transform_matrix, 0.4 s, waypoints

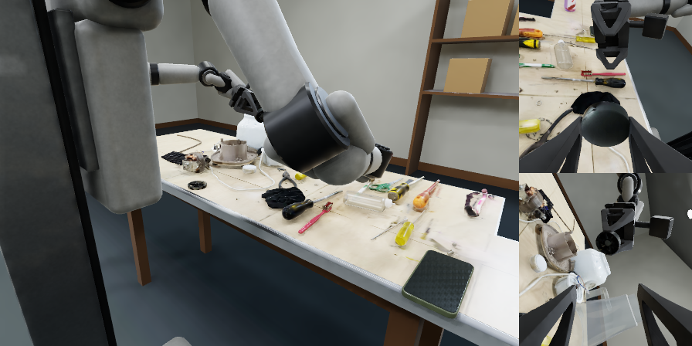R 394 -74 192, 20 98 6, 31 -12 94, 56. L 424 63 208, -22 -90 -38, -95 12 28, 40. Camera -205 -538 337, 68 65 -34, 69 -72 0
right matrix: -0.927 0.314 0.204 0.394 0.172 -0.124 0.977 -0.074 0.333 0.941 0.061 0.192; gripper: 0.056
left matrix: 0.204 -0.953 -0.225 0.424 -0.423 0.121 -0.898 0.063 0.883 0.279 -0.378 0.208; gripper: 0.040

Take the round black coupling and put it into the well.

right matrix: -0.924 0.350 0.154 0.431 0.277 0.334 0.901 -0.135 0.264 0.875 -0.406 0.214; gripper: 0.057
left matrix: 0.020 -0.980 -0.200 0.454 -0.774 0.111 -0.623 0.147 0.633 0.167 -0.756 0.186; gripper: 0.029
